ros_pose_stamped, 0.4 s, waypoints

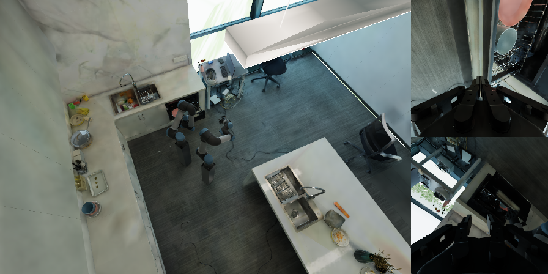R 564 4 596, 32 77 -56, -86 -1 -51, 31. L 460 506 251, 56 24 -79, 40 76 52, 1. Camera -727 -806 2987, 35 29 -89, 64 -77 0
right_pose: {position: {x: 0.5635, y: 0.0037, z: 0.5955}, orientation: {x: -0.699, y: 0.538, z: 0.120, w: 0.455}}
right_gripper: {position: 0.0306}
left_pose: {position: {x: 0.4603, y: 0.5061, z: 0.2508}, orientation: {x: 0.277, y: 0.905, z: 0.209, w: 0.247}}
left_gripper: {position: 0.0011}

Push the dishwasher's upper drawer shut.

right_pose: {position: {x: 0.5634, y: 0.0035, z: 0.5957}, orientation: {x: -0.699, y: 0.538, z: 0.120, w: 0.455}}
right_gripper: {position: 0.0307}
left_pose: {position: {x: 0.4644, y: 0.5054, z: 0.2142}, orientation: {x: 0.270, y: 0.893, z: 0.273, w: 0.235}}
left_gripper: {position: 0.0005}
